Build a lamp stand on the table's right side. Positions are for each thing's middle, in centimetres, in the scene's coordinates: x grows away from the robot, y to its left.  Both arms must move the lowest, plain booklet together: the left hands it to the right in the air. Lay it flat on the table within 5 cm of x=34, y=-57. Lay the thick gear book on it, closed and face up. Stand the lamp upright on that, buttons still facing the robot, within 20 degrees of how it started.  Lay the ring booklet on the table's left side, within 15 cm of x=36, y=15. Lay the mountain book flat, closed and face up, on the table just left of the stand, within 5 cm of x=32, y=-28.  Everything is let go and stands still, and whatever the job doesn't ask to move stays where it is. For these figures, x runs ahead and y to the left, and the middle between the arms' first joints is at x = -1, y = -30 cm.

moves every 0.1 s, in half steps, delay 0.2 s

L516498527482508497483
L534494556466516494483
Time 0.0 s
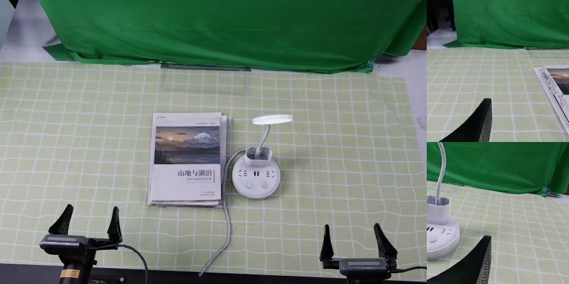C567 R578692281510521597599485494100 L431696291503519598600501497100

L559490588455520491475
L574490609453520489482
L591502618453516487475
L599512619455512487483
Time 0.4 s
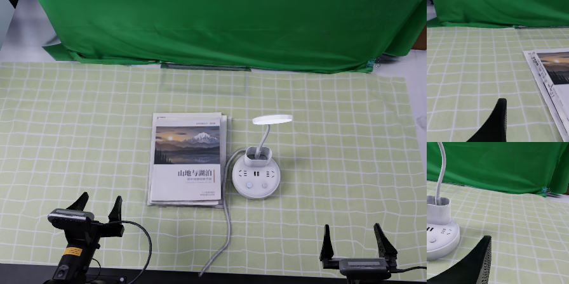C567 R578692281510521597599485494100 L437697300512541590599498487071

L602518611459508491475
L573514573474502496482
L575522569472500500492
L590528578470498502483
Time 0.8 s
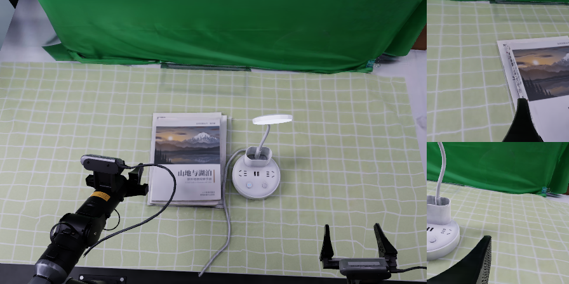C567 R578692281510521597599485494100 L452699319522562575597488481037

L609532590466496502483
L617538588468492502475
L620542583468492504482
L622544579470490506500
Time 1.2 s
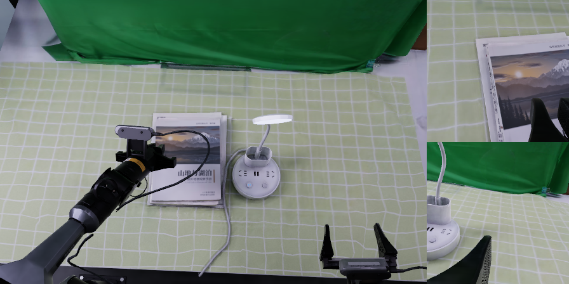C567 R578692281510521597599485494100 L468703333521574564598487483011

L622546575473488508500
L623552567474486506500
L625556561476484506500
L630560545478486506500
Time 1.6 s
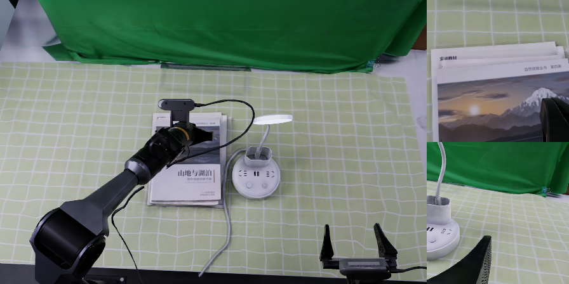C567 R578692281510521597599485494100 L488711348515584553599489490000

L633564530480488503500
L589568510487490509500
L546570493491494515500
L503564488495496518500
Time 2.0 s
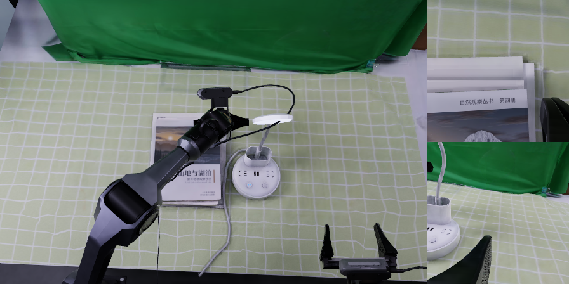C567 R578692281510521597599485494100 L510722358509589545600491497000

L481556493497498520500
L484532495499498512500
L488518495499498508500
L496508494
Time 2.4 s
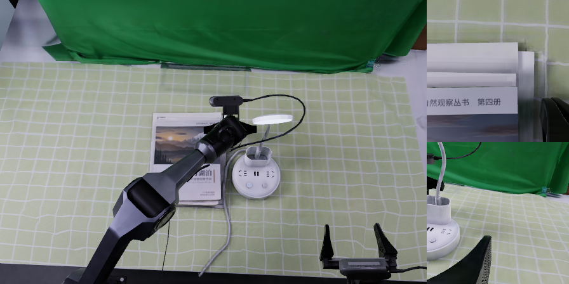C567 R578692281510521597599485494100 L512732357501591542600500499000

L498504494
L498506494
L500504494
L500504494
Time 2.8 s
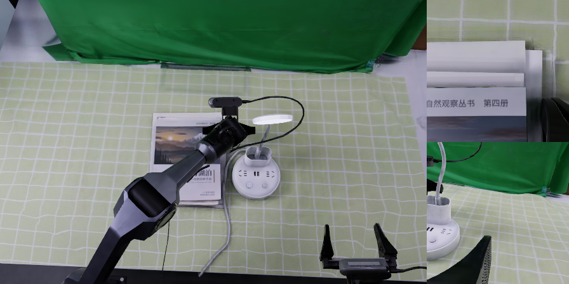C567 R578692281510521597599485494100 L511733357499591542600502499000

L500504496
hold
hold
hold
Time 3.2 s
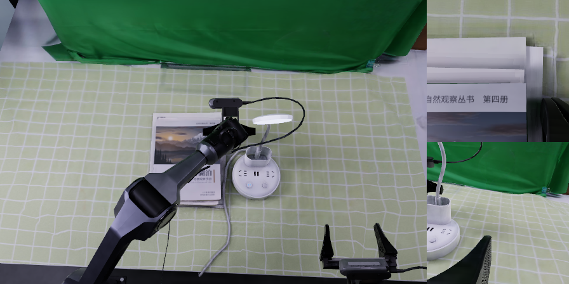C567 R578692281510521597599485494100 L511733356498591542600502500000

hold
L496514498
L492528497498500502500
L492524499
L490518501
L476524496494498504500
L461528493491496509500
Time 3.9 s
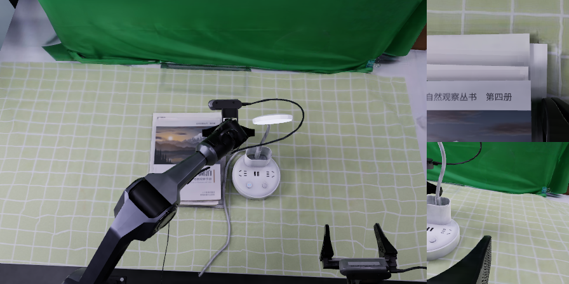C567 R578692281510521597599485494100 L511734356497591542600503500000

L424534481486490525500
L388538474479486544500
R478486522488488503484 L366538472481486539500
R455472541478476504484 L356538472482488529500
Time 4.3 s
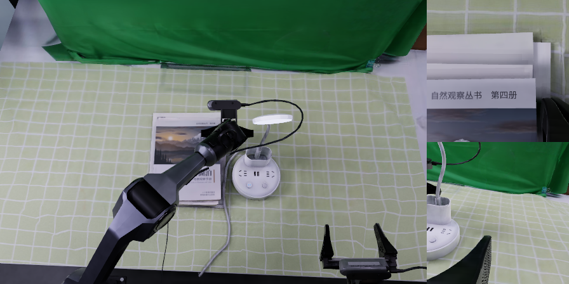C567 R578692281510521597599485494100 L509734355495591542600506499000

R430470561476468506475 L356536474482488525500
R417478572478464508482 L360540480482486523500
R500500500500500500492 L500500500500500500500
R500500500500500500500 L500500500500500500500
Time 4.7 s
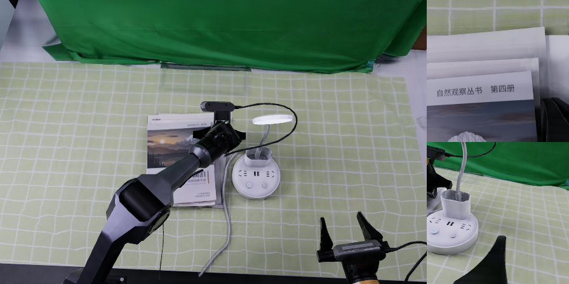C567 R570691288496535594599487509071 L503734354491590543599511498000

R502508500 L504508502
R491506509494496500500 L500506500
R496494506 L502506500
R480482522502492502500 L504518500
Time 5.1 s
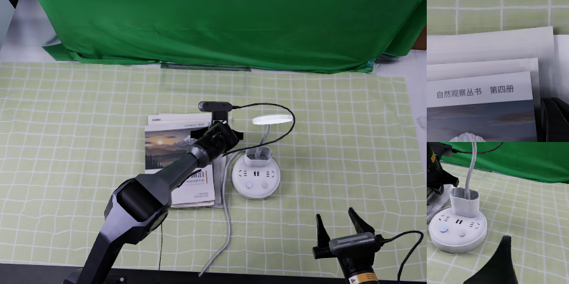C567 R568692288494538592599488511067 L501734354490590542599512499000

R463474539500486502500 L508528501
R468474534502488502500 L508526501
R483478521504494502500 L506526500
R495486508 L449538490487492511500
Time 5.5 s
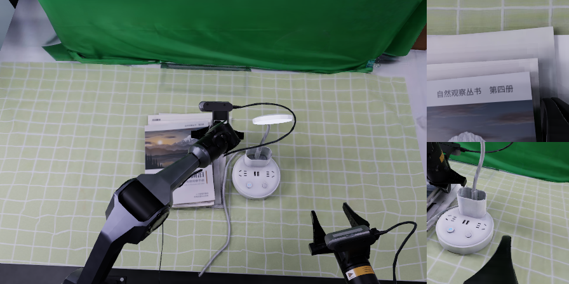C567 R565691292489540591598489516067 L501734354489590542599513500000

R496492506 L394550480478484524500
R496490506 L388548476478486522500
R498490506 L386546478479488520500
R459512521496488502483 L392546480479486520500
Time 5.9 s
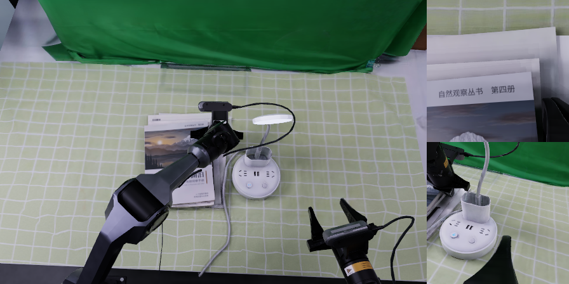C567 R564690293488539591598490517067 L501734354489590542599512500000

R420536536488476503483 L404546481482486521500
R394556536484474503475 L464516495490496505500
R388560530486478503482 L517486507499504488500
R389560520490486499475 L517470485509522491524
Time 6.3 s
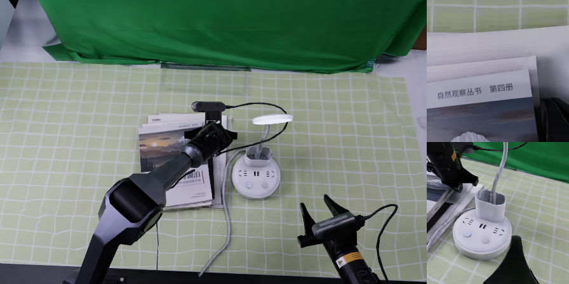C567 R555694297478544587596492528047 L497733353489590542599512500000

R391560512492492497483 L519450462524540494524
R390556502494496496475 L501454438523534510539
R387556494494498496482 L486468423516520529526
R389560490494500496500 L474486418511506537536
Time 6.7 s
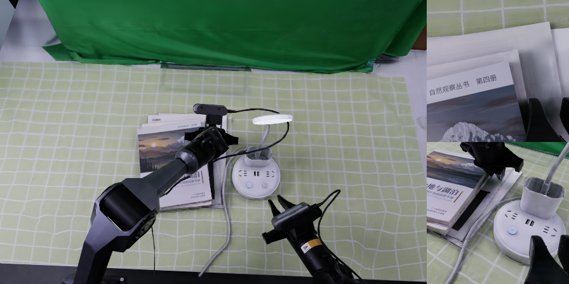C567 R534706300469551580592494539011 L499729349498588548599509488028

R391566488496500496500 L458500415507498542525
R404582501494502496500 L451504431507496540536
R417594514494504496500 L452500449509498535525
R451578514496504498500 L464502473508498525516
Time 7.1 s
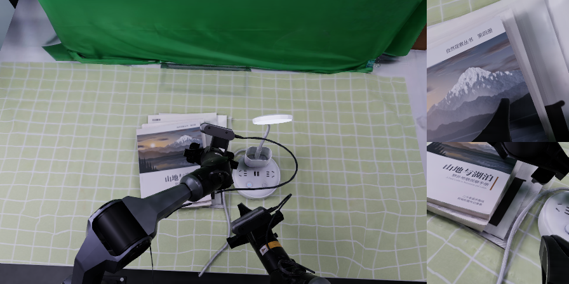C567 R515718298470556577591491541000 L496728335484583554594530482076

R476554506 L473506486505498520505
R492526501 L486504495503498510500
R496508500 L490504497
R496500498 L492504497
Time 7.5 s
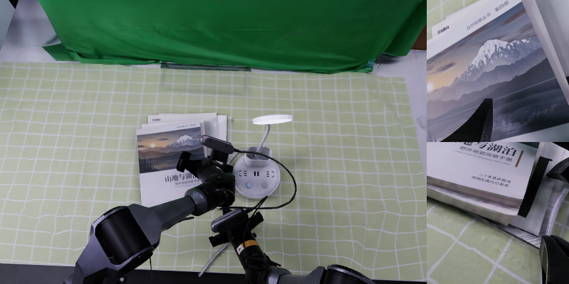C567 R508730300474558577592490539000 L491729330472578557588544484098

L492504497
L492504497
L492504497
L492504497
L492504499
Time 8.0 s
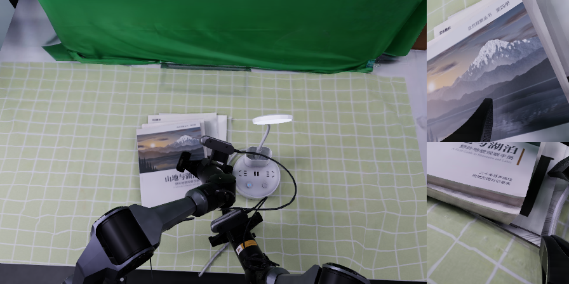C567 R507731300473558577592490539000 L491729330472577557588544484098

L494504498
L494504498
L494504498
L494504498
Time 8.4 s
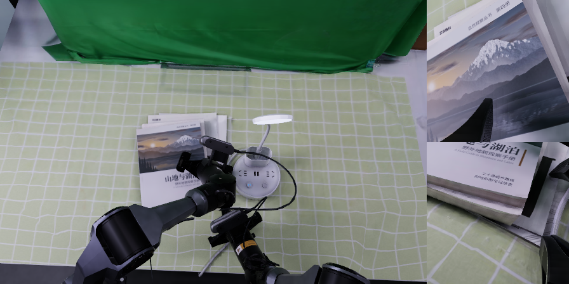C567 R507731300473558577591491540000 L491729330471577557588544484098

L494504498
L494504498
L496502498
L496502498
L496502498
L498502498
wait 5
L521498509
L542492521502502500500
L538498519
L535508517501504492500
L529518512501504490500
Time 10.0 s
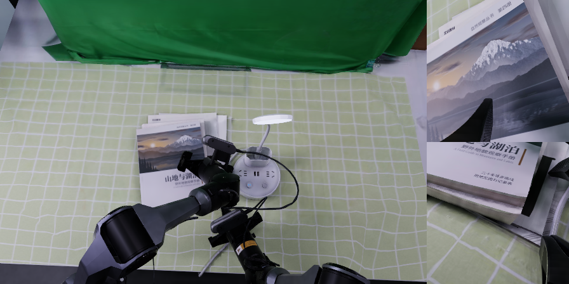C567 R507731300473558577591491540000 L491729330467576556586549484098

L529526510501504490500
L515526509499502492500
L503526508500500496500
L475524508498496502500
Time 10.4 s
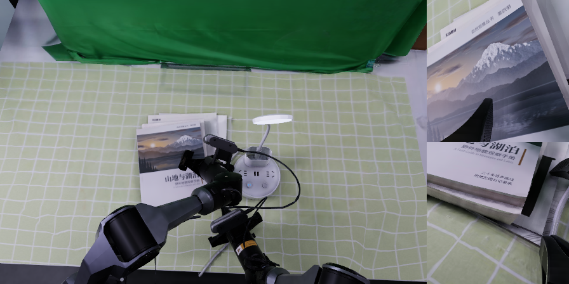C567 R507731300473558577591491540000 L491729331466575556585550485098

L444524506499490510500
L424522508497490512500
L400520507497486516500
L384520502491484517500
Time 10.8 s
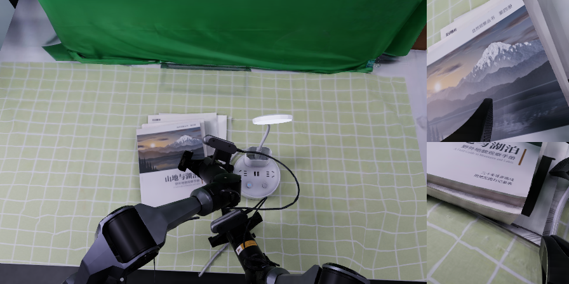C567 R507731300473558577591491540000 L490729331466575557586549486098

L382520499487480513500
L365520494481476517500
L345518489478470522500
L339516488476468524500
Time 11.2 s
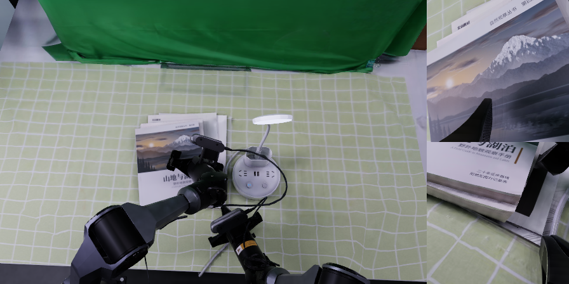C567 R507731300473558577591491540000 L482729331467576556587547487099

L338516484476468524500
L500500500500500500500
L500500500500500500500
L512500501
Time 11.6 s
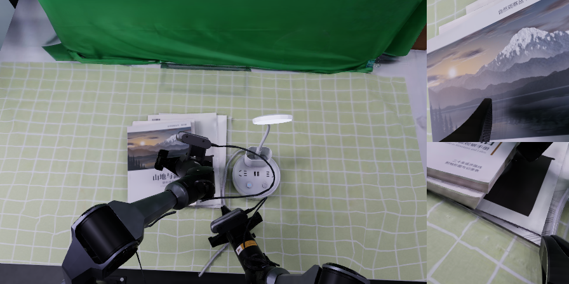C567 R507731300473558577591491540000 L474729331465579550589545490099

L510504503
L508504503
L508504503
L508504503
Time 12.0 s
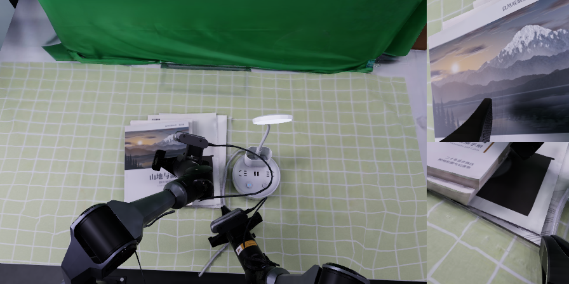C567 R507731300473558577591491540000 L473729331463578550588547491099

L508504503
L530500504496500494500
L551496506489500489500
L589492508493498480484
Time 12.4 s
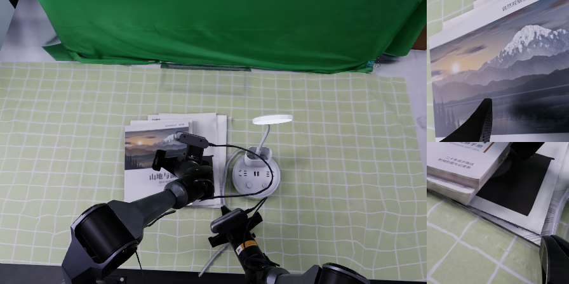C567 R507731300473558577591491540000 L473729331462578550587548491099

L627490509500496470485
L641492510505494462482
L637496510507492457488
L601504511507492459494
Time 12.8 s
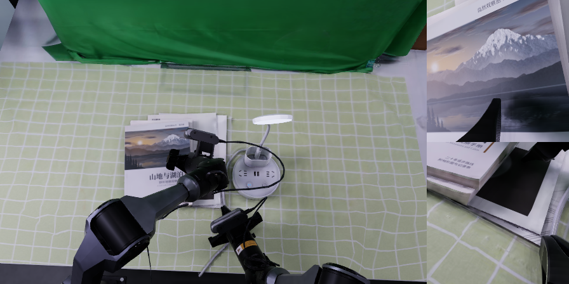C567 R507731300473558577591491540000 L483730331463582543589544492081

L577514510507494457500
L563524507505498462500
L559532506505500464500
L559532506504504468500
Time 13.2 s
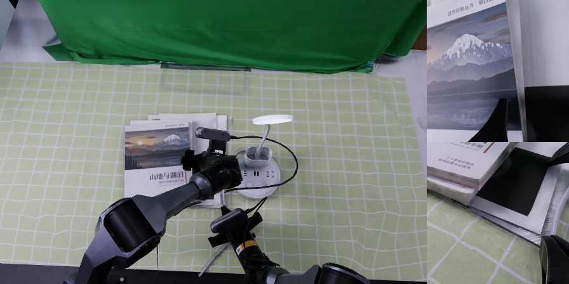C567 R507731300473558577591491540000 L491730332467584543593537498073

L558532504502504470500
L558532504502506472500
L558532504502506472500
L558532504502506472500
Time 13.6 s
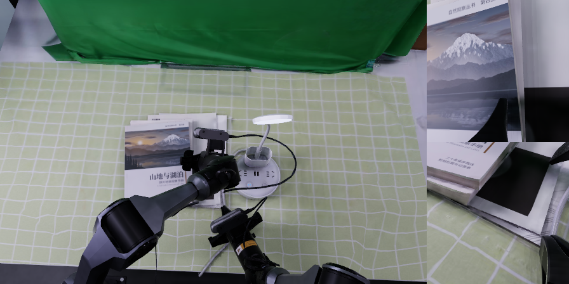C567 R507731300473558577591491540000 L491729332469585543594534500073

L558532504502506472500
L558532504502506472500
L558532504502506472500
L558532504500506472500
L558532504500506472500
L558532504500506474500
L558532504500506474500
L558532504500506472500
L500500500500500500500
hold
L504504500
L508504501
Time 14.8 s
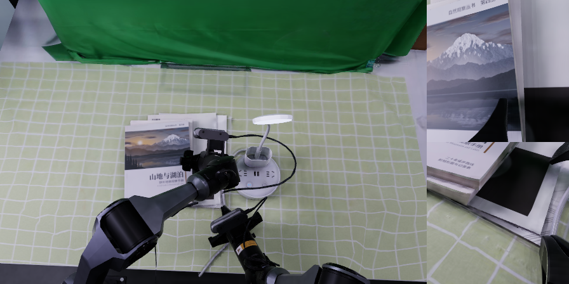C567 R507731300473558577591491540000 L491729332470585544594534500073

L508504501
L508504501
L514492503501500488500
L522478504503502482500
L542476503504502474500
L564476501508504465500
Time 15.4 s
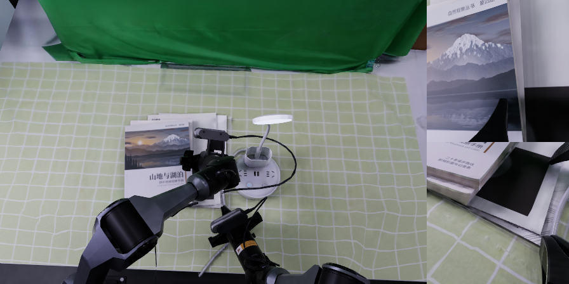C567 R507731300473558577591491540000 L491729332470585543594534499073

L560480502508504471500
L550484502506506477500
L542496501505506484500
L542508501501506484500
